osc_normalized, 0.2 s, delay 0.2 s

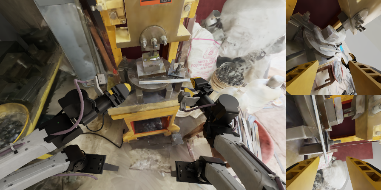R 329 -217 924, 91 42 -4, 12 -15 98, 61. L 257 70 975, 79 -59 -15, -28 -58 76, 71. Camera -26 -48 1353, 56 8 -82, 8 -100 -4

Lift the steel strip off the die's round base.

[0.011, 0.028, -0.018, -0.061, -0.065, 0.072, -0.28, 0.000, 0.000, 0.000, 0.000, 0.000, 0.000, -0.49]
